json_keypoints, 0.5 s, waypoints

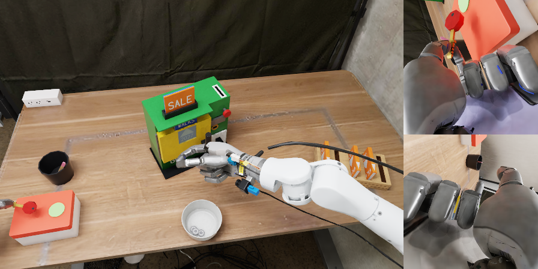R 464 70 242, -12 98 -18, -73 4 68, 30, tips -64 -140 230, -60 -179 231, -30 -142 132, -9 -145 129, 10 -152 121. L 490 523 143, 28 -94 -19, 50 31 -81, 2, tips -48 167 210, -49 177 211, -24 157 120, -4 160 116, 15 165 107. Camera 35 94 876, 62 -11 -77, -18 -98 0
{"right": {"points": [478.6, -46.8, 264.5, 482.6, 69.2, 225.2, 446.1, 71.3, 259.6], "thumb": [-64.0, -139.8, 230.5], "index": [-59.6, -179.2, 231.0], "middle": [-30.1, -141.9, 132.1], "ring": [-9.4, -144.7, 128.6], "little": [9.5, -152.0, 120.9]}, "left": {"points": [456.1, 635.8, 165.7, 495.5, 526.3, 134.6, 484.7, 519.6, 152.1], "thumb": [-48.5, 166.7, 209.5], "index": [-48.9, 176.9, 211.4], "middle": [-24.5, 157.5, 119.7], "ring": [-3.6, 159.5, 115.9], "little": [15.3, 165.5, 107.5]}}

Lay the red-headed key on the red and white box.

{"right": {"points": [478.5, -46.7, 264.5, 483.3, 69.3, 224.6, 445.2, 71.4, 260.3], "thumb": [-63.9, -140.1, 230.4], "index": [-59.3, -178.7, 230.9], "ring": [-9.4, -144.7, 128.5]}, "left": {"points": [457.1, 635.1, 155.8, 495.8, 525.1, 125.8, 485.8, 519.0, 142.0], "thumb": [-48.7, 166.4, 209.7], "index": [-48.9, 177.0, 211.4], "ring": [-3.6, 159.5, 116.0], "little": [15.3, 165.5, 107.4]}}
